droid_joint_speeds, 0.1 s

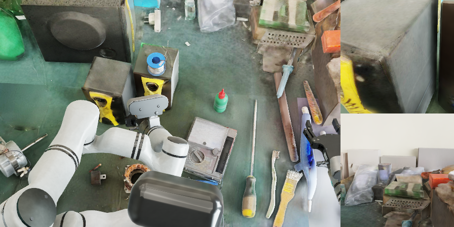R joints -9 121 -55 -105 -104 -61 119, 425 -325 158, 93 26 -27, 28 -96 2, 64. L joints -68 -111 147 84 157 109 -291, 406 174 44, 56 47 -68, 49 -85 -19, 0. Camera -89 -41 1106, 44 10 -89, 22 -98 0

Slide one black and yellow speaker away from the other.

[0.00, 0.00, 0.00, 0.00, 0.00, 0.00, 0.00, 0.00, 0.06, 0.09, 0.02, 0.05, 0.00, -0.05, 0.02, 1.00]
